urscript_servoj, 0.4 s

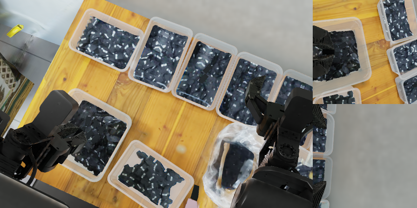R joints 9 -11 3 -100 -7 29 3, 501 -240 129, 83 10 -55, 14 -99 3, 95. L joints 9 50 -52 -130 73 31 64, 184 113 105, 37 -9 -92, -22 -97 1, 11. Camera 178 -88 960, 17 9 -98, 47 -88 0
servoj([0.1520, -0.1859, 0.0585, -1.7440, -0.1223, 0.5065, 0.0493]) # right
rq_move(0) # right
servoj([0.1504, 0.8694, -0.9096, -2.2748, 1.2663, 0.5485, 1.1086]) # left
rq_move(224) # left

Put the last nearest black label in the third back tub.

servoj([0.0274, 0.7265, -0.9017, -2.2002, 1.3330, 0.6545, 1.1745]) # left
rq_move(237) # left
